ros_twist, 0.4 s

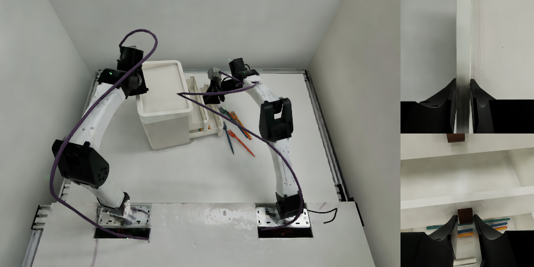R 479 -6 118, -14 95 -29, 99 14 -1, 18. L 415 254 262, 69 18 -70, 25 -97 0, 15. Camera -175 12 950, 50 0 -87, 1 -100 0

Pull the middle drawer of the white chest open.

right_twist: {linear: {x: 0.008, y: -0.032, z: 0.001}, angular: {x: 0.00, y: 0.01, z: -0.03}}
right_gripper: {position: 0.000}
left_twist: {linear: {x: 0.000, y: -0.001, z: 0.000}, angular: {x: 0.00, y: 0.00, z: 0.00}}
left_gripper: {position: 0.000}
